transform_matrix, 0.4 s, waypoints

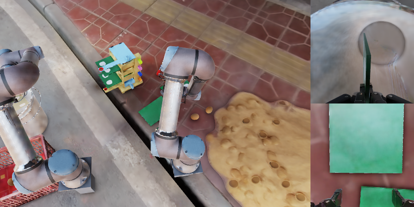R 519 -329 183, 5 -10 -99, 85 52 -1, 86. L 492 711 360, 6 47 -88, -79 -52 -33, 7. Camera -335 -2 1546, 51 -13 -85, -14 -99 6
right matrix: -0.517 0.855 0.050 0.519 0.849 0.519 -0.097 -0.329 -0.109 -0.008 -0.994 0.183; gripper: 0.086
left matrix: 0.612 -0.789 0.057 0.492 -0.715 -0.520 0.468 0.711 -0.339 -0.327 -0.882 0.360; gripper: 0.007

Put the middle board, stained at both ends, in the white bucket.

right matrix: -0.518 0.854 0.051 0.519 0.848 0.520 -0.099 -0.329 -0.111 -0.008 -0.994 0.183
left matrix: 0.612 -0.789 0.053 0.491 -0.714 -0.522 0.467 0.711 -0.341 -0.323 -0.883 0.356; gripper: 0.000
